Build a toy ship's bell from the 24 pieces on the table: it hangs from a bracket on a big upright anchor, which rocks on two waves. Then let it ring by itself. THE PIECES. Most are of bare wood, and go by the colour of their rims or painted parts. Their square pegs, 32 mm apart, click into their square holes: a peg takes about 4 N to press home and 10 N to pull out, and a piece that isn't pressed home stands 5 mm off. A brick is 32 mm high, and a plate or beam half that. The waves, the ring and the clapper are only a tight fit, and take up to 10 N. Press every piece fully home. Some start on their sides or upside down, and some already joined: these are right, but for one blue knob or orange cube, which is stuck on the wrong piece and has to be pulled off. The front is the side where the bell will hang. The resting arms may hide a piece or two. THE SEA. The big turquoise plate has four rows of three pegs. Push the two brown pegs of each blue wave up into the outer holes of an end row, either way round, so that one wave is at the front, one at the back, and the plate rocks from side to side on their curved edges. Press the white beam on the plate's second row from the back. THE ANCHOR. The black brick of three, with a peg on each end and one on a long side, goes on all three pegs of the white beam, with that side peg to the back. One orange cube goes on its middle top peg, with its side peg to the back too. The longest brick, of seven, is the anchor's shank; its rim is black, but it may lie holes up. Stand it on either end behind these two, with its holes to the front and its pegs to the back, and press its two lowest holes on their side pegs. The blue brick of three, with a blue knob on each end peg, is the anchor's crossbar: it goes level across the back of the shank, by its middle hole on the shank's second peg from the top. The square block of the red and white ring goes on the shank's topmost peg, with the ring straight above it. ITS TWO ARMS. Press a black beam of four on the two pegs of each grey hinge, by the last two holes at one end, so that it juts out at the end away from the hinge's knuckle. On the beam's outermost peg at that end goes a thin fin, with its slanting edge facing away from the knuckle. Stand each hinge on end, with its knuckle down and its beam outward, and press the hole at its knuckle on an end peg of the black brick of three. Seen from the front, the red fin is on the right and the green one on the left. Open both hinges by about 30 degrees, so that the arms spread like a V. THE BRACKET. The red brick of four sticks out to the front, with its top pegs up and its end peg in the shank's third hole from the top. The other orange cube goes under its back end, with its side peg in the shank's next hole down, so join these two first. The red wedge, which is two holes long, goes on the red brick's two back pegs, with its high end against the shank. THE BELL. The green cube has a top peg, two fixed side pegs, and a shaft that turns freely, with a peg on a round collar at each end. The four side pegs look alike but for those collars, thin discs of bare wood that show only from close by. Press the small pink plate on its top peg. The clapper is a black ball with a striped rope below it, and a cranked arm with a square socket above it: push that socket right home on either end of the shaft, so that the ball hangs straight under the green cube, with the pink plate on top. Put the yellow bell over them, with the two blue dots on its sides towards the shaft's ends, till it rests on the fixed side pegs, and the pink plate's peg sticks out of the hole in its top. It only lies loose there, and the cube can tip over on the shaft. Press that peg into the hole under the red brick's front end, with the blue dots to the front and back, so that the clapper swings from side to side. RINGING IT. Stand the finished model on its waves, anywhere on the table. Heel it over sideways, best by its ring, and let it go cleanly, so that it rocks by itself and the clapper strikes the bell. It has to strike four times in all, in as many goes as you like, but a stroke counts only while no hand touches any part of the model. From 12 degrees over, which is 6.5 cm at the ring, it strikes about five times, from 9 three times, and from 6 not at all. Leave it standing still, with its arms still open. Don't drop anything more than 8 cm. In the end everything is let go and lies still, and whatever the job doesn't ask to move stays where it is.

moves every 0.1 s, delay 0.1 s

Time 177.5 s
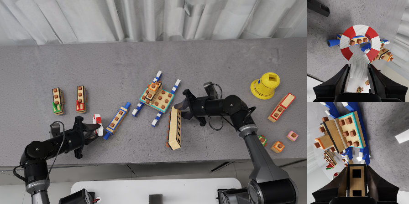C565 R516694333429567521547568443031 L446692314556564553513430570031

R453477477490500525490 L545484503497505473490
R458478479490500523490 L540486502497504475490
R458476479490499523490 L541484502497502475490
R459476479491499523490 L541484502497501476490
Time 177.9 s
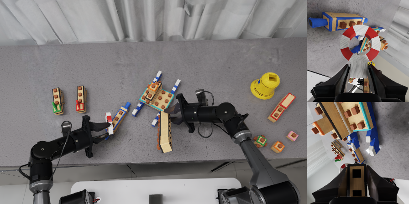C565 R506692328420557520534570438031 L456689314568553552504427569031

R459476478491499522490 L540484503496501476490
R463476480492498520490 L535486503496501479490
R468477483493497517490 L530488503496501483490
R472478485494497515490 L526490502495501486490
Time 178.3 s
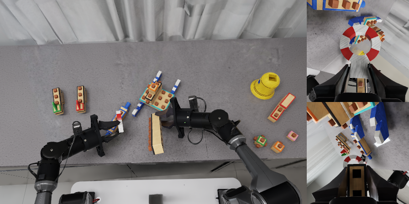C565 R497690324414547521522570433031 L466687315574542552494427568031

R475479485495496514490 L522491502494501487490
R478480486495495512490 L519493501494502489490
R480481487496495511490 L518494501494502490490
R481481487496495510490 L519495500495502491490
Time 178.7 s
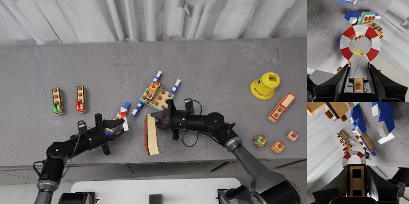C565 R493690323413544522518570431031 L470686316575539553490427568031

R480482488496495510490 L519494501495502491490
R481482487496494510490 L518494501495502491490
R483482488496494510490 L515495500494502491490
R485483488496494509490 L512495500494503491490
